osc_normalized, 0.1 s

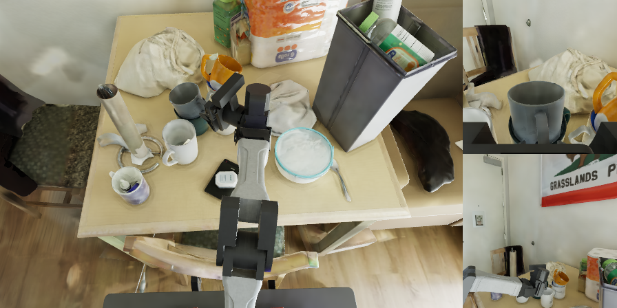R 657 40 111, 62 76 -21, 78 -62 4, 39. Camera 149 -9 788, 48 -2 -88, -4 -100 0

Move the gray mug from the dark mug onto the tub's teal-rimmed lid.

[-0.001, 0.001, -0.002, 0.000, 0.000, 0.000, -0.07]
